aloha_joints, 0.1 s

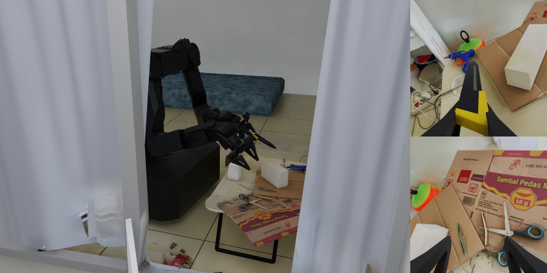R joints -25 16 5 -89 -32 -29 65, 667 -281 182, 69 9 -71, -28 -88 -39, 57. L joints 12 -12 -46 100 -13 35 -54, 561 75 158, 90 4 -44, -11 -95 -30, 21. Torso joints 300. Base. Camera 1122 -1673 827, -40 85 -34, 90 43 0
[0.211, -0.204, -0.807, 1.751, -0.224, 0.604, -0.935, 0.21, -0.431, 0.271, 0.092, -1.556, -0.562, -0.499, 1.129, 0.57, 0.300, 0.000, 0.000, 0.000]

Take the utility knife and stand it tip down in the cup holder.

[0.165, -0.204, -0.723, 1.789, -0.122, 0.666, -0.983, 0.10, -0.402, 0.281, 0.166, -1.584, -0.419, -0.554, 1.105, 0.58, 0.300, 0.000, 0.000, 0.001]
